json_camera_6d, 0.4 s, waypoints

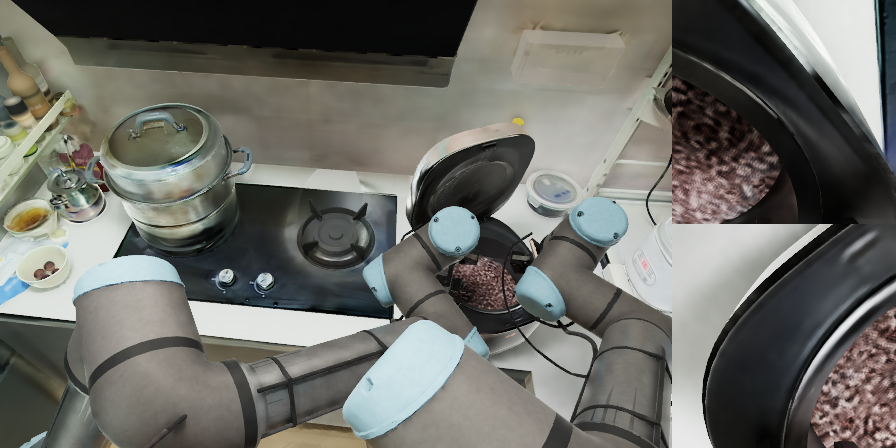R 415 112 943, 9 38 92, -95 -24 19, 33. L 228 68 977, 15 19 97, -95 -23 20, 33. Camera 929, 0 -64 -77
{"right": {"position": [0.415, 0.112, 0.943], "rotation": [-0.287, 0.896, -0.339, -0.954, -0.235, 0.186], "gripper": 0.033}, "left": {"position": [0.228, 0.068, 0.977], "rotation": [-0.259, 0.955, -0.142, -0.954, -0.229, 0.195], "gripper": 0.033}}

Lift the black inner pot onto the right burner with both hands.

{"right": {"position": [0.415, 0.117, 0.950], "rotation": [-0.287, 0.894, -0.343, -0.954, -0.234, 0.188], "gripper": 0.034}, "left": {"position": [0.228, 0.074, 0.984], "rotation": [-0.260, 0.955, -0.145, -0.954, -0.231, 0.192], "gripper": 0.033}}
